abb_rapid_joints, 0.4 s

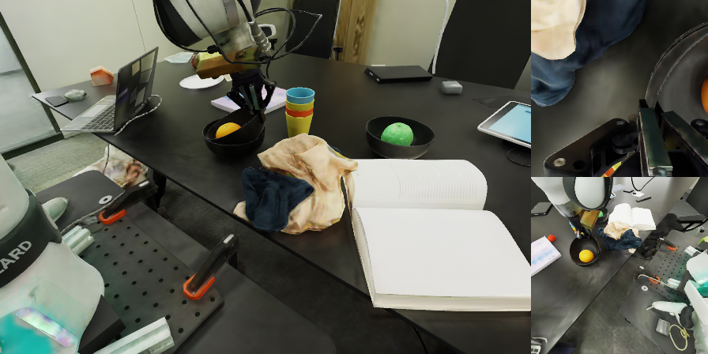R joints 6 28 10 -125 -45 152 33, 542 142 112, 17 -21 -96, -35 90 -25, 6. Camera 47 -307 419, 60 53 -60, 65 -76 -2
MoveAbsJ [6.0,27.9,10.3,-125.5,-45.3,152.1,33.3], vmax, fine, tool0;
g_MoveTo 6.4;

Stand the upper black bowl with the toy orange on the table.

MoveAbsJ [1.4,24.7,14.2,-127.7,-38.2,151.5,25.9], vmax, fine, tool0;
g_MoveTo 0.0;
